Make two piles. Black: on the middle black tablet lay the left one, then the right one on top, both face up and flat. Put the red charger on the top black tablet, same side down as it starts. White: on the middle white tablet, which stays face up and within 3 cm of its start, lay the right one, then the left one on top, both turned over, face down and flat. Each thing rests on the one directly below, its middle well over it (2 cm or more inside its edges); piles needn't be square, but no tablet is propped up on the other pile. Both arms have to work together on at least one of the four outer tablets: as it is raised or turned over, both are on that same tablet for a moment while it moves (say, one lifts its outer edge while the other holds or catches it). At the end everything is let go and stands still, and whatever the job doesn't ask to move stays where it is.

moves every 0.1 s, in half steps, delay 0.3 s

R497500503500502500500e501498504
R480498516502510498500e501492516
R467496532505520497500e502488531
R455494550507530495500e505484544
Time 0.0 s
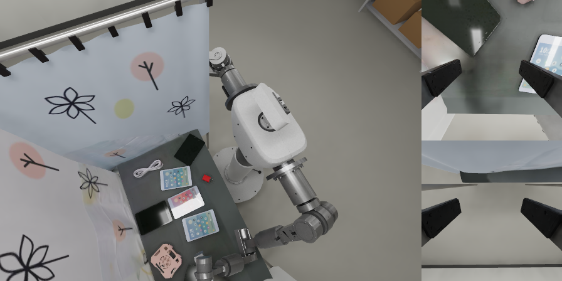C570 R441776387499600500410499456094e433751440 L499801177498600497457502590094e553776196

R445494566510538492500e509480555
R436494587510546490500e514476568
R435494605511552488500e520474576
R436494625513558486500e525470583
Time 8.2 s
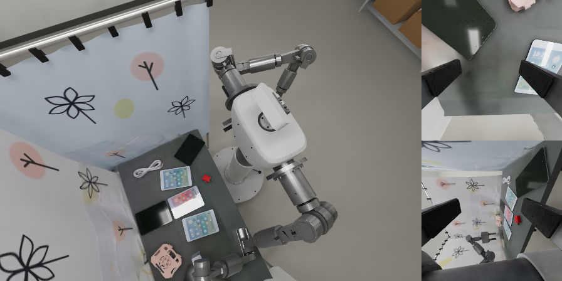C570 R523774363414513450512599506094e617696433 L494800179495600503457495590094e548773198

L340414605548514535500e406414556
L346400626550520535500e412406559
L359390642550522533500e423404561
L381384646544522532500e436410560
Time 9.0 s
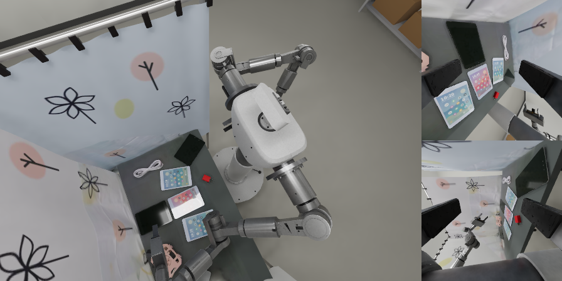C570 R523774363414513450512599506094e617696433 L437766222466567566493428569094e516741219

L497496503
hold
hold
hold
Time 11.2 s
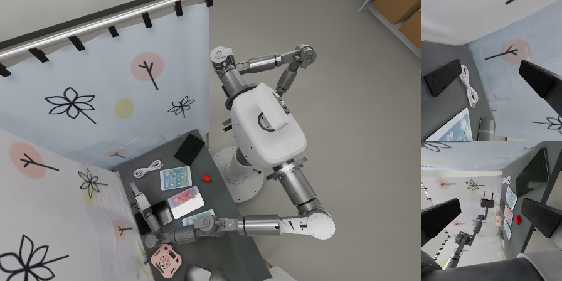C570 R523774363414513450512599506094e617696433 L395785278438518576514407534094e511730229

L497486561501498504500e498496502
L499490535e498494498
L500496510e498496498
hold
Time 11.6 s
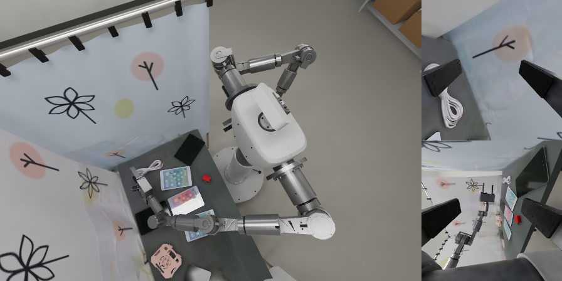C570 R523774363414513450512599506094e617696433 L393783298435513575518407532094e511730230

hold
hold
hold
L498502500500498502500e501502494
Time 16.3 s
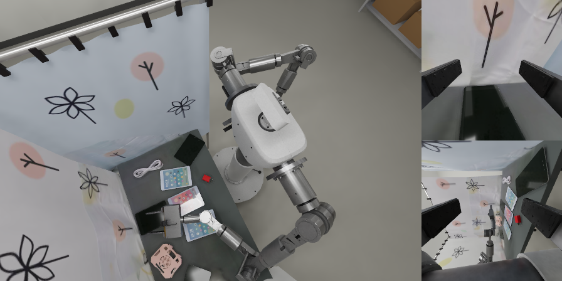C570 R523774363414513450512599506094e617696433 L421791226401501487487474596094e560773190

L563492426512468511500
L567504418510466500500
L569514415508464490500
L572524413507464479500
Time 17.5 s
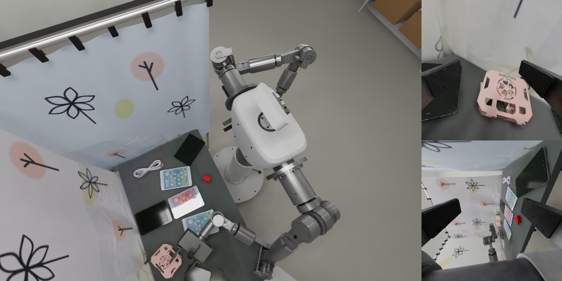C570 R523774363414513450512599506094e617696433 L466797173442515420420475554094e578785196

L554522438503474478500
L538516457501482484500
L525510471501488488500e488490489
L511504486501494494500e490492490
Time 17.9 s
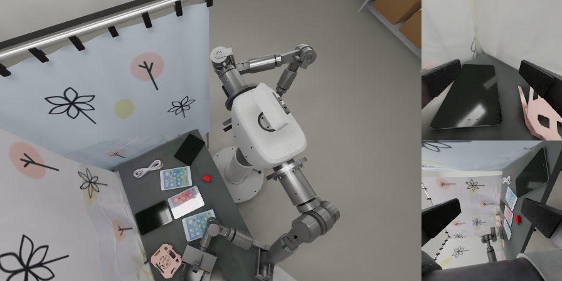C570 R523774363414513450512599506094e617696433 L480803156467527410406493532094e576784194

L501500496
hold
hold
L500520492500500500460
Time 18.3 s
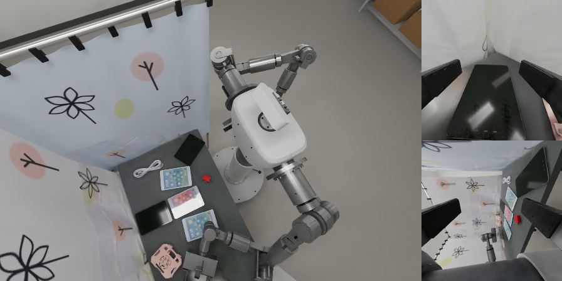C570 R523774363414513450512599506094e617696433 L485804150477530407403500524094e574782193

L497540483500500500460
L497560475500498500460
L496572472500498500460
L496560479498500500460
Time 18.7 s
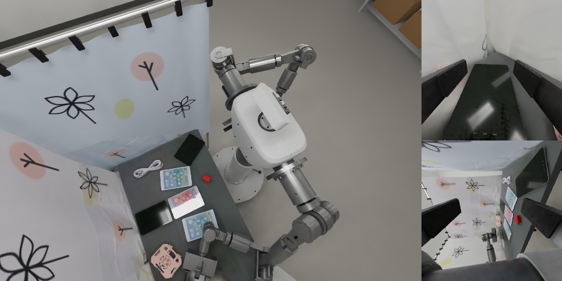C570 R523774363414513450512599506094e617696433 L484807149477530407403500524066e574783193

L499542485498500500474
L501530494500500500494
L500522502
L504516511
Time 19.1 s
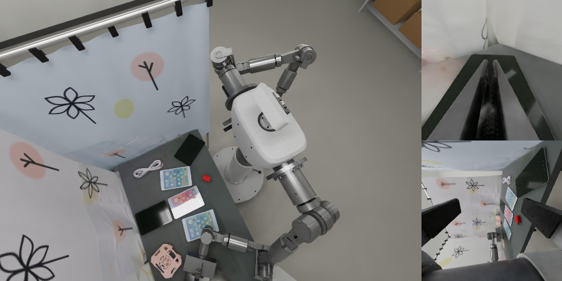C570 R523774363414513450512599506094e617696433 L484820143478529407403500523003e575784195

L508510520
L519506537
L527502553
L532502560
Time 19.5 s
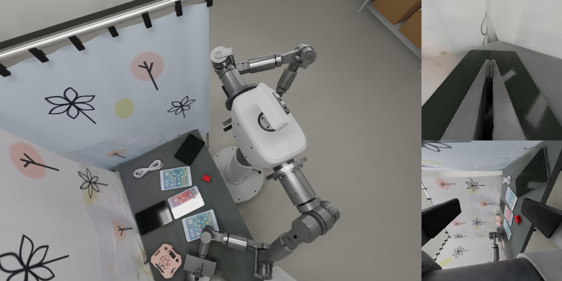C570 R523774363414513450512599506094e617696433 L484823144477528407403499523000e575785197

L532504560
L534504559
L535504557500502498500e520508510
L542504550e526508504
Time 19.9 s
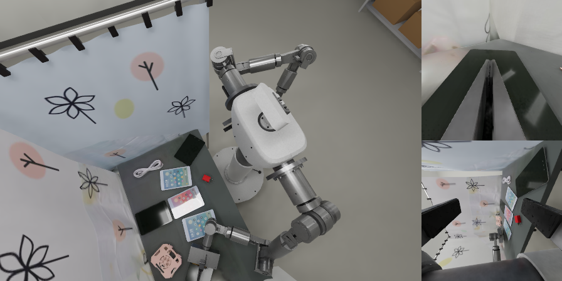C570 R523774363414513450512599506094e617696433 L489823155477528407403499523000e579788200

L550502543
L555504538
L558504537502502500500
L558502535
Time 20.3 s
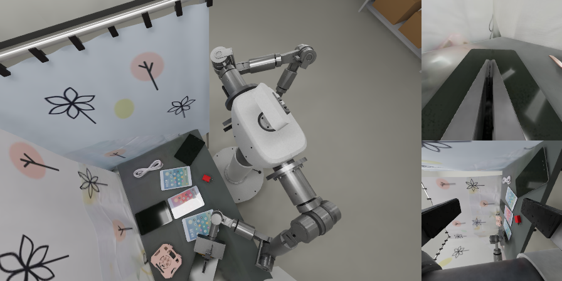C570 R523774363414513450512599506094e617696433 L497823166476528407403499525000e583790203

L562504536
L558502535
L558502537
L558504535
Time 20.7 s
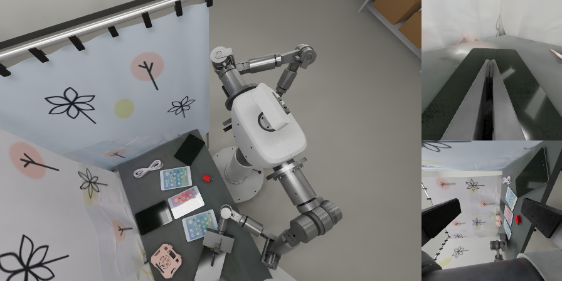C570 R523774363414513450512599506094e617696433 L509823174475529407403499525000e592792205

L560504535
L547502529500502498500e524498495
L538502524e514498493
L520502510
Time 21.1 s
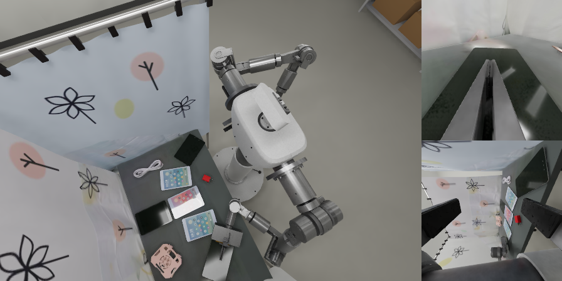C570 R523774363414513450512599506094e617696433 L522823182475529407403499525000e600793207

L505502503
hold
hold
L520502510
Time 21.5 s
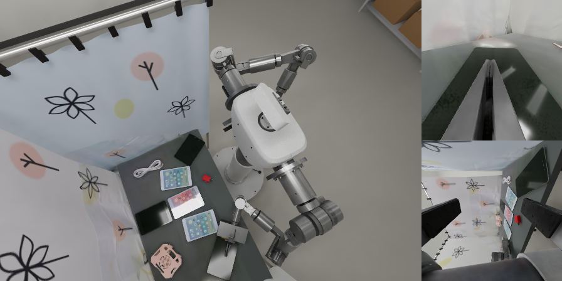C570 R523774363414513450512599506094e617696433 L528823185475529408404499526000e604793206

L539502521
L549502527
L555502530
L558502533
L558502533500502500500e525498499
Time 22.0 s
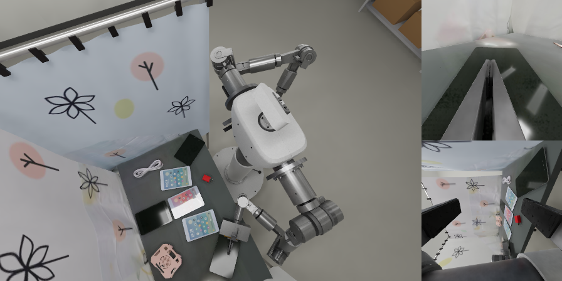C570 R523774363414513450512599506094e617696433 L533823188475529408404499526000e607793207

L558502533e521496496
L557502531
L557502531
L558500533
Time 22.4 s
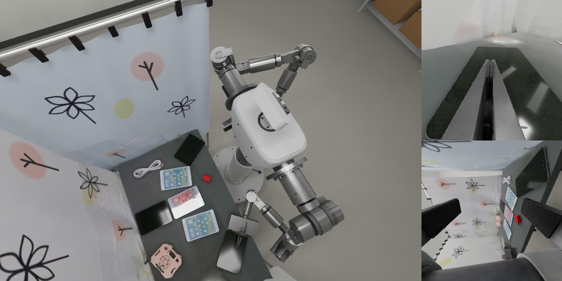C570 R523774363414513450512599506094e617696433 L545823195474529408404499527000e613793209

L550502533
L542502534500502500500e512500511
L515500528e492504509
L488500520
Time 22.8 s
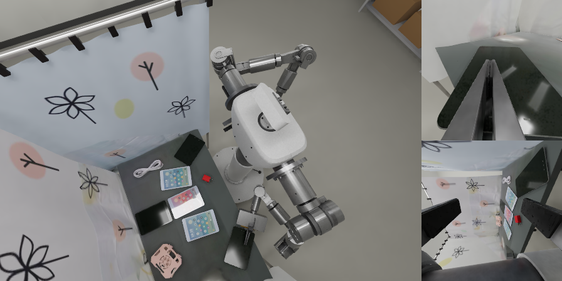C570 R523774363414513450512599506094e617696433 L557823201474528408404499527000e620793211

L487492514
L496482511
L503464515
L506450522
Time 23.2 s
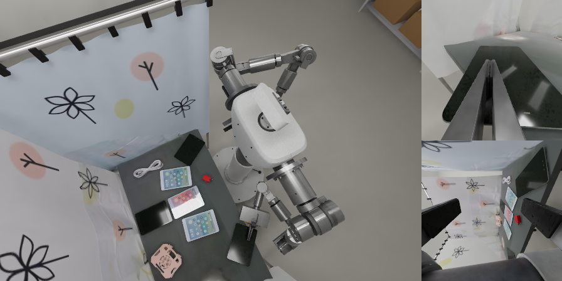C570 R523774363414513450512599506094e617696433 L560823207474529408404500527000e620794214

L506454520
L505466515
L502482509
L500496502e510500508
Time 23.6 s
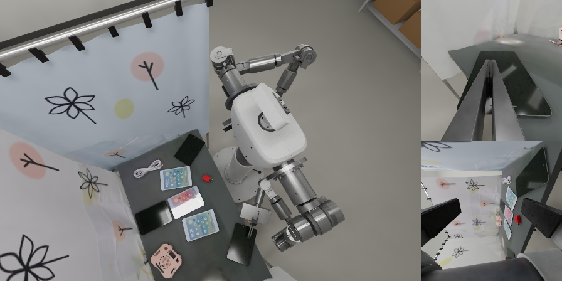C570 R523774363414513450512599506094e617696433 L561816210473529408404501528000e618795217

Le513500507
hold
hold
hold
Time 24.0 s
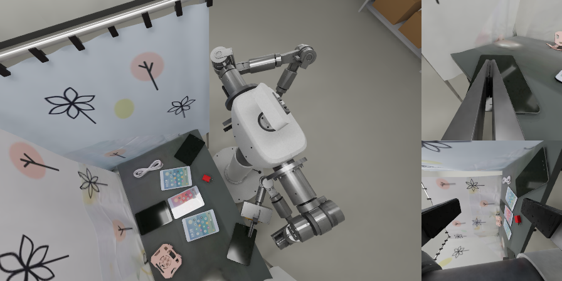C570 R523774363414513450512599506094e617696433 L561812212473529408404500528000e618795219

L505502507503498515540
L511506517507496532540
L519510527510494549528
L523512534511492564505
L528516541514490577500
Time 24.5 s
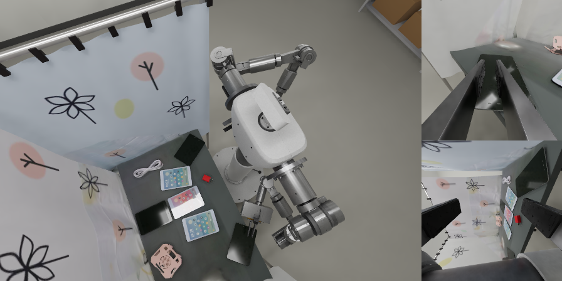C570 R523774363414513450512599506094e617696433 L562812213472529408404491526028e620795220

L531518546516490587500
L523522536515494581500e534496534
L515526526515496575500e525496528
L509534514513500572500
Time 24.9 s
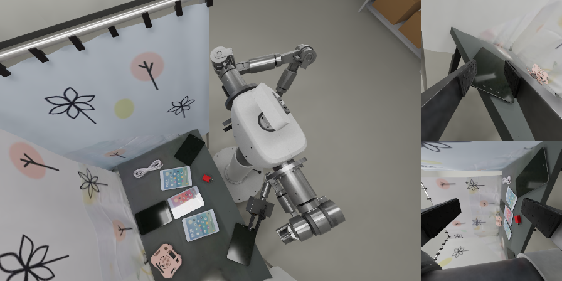C570 R523774363414513450512599506094e617696433 L567815220466520408422439516043e627795224

L502538509512504568500
L498534498510504557500
L498526489510502549500
L495514468506502528500
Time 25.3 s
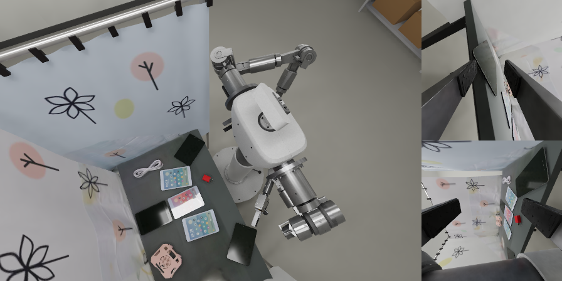C570 R523774363414513450512599506094e617696433 L570821225458508409470405505043e631794229

L492506449500502508500
L492502451
L494502462
L498502481
